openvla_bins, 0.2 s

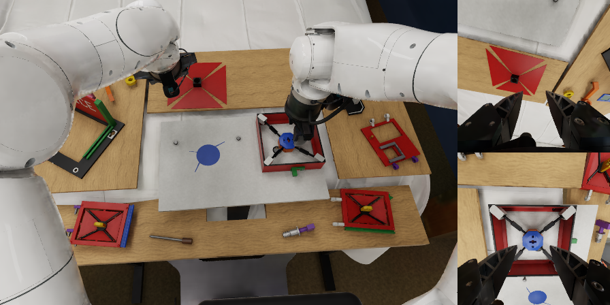R 160 -54 726, 1 44 90, 7 90 -44, 58. L -154 -198 747, -7 1 100, -95 29 -7, 41. Camera 735, 0 -44 -90

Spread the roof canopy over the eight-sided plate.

128 128 128 128 128 128 179 156 123 152 136 134 163 122
